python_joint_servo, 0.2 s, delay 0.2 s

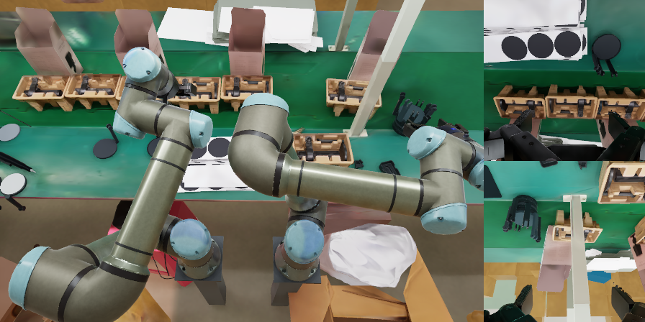R joints -13 -114 108 -66 -34 -113, 289 -504 424, 85 1 -53, -1 100 -1, 88. L joints 72 -126 112 -105 -82 -15, 381 226 431, 50 -1 -87, 1 100 -1, 87. Camera -328 -13 1217, 52 3 -86, 3 -100 -2
right.servo_j([-0.221, -1.992, 1.893, -1.144, -0.597, -1.972])
right.gripper.move(0.088)
left.servo_j([1.249, -2.207, 1.949, -1.828, -1.432, -0.265])
left.gripper.move(0.087)

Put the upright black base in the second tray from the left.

right.servo_j([-0.169, -1.754, 1.749, -1.313, -0.581, -1.882])
left.servo_j([1.406, -2.199, 2.187, -2.169, -1.380, -0.216])
left.gripper.move(0.050)
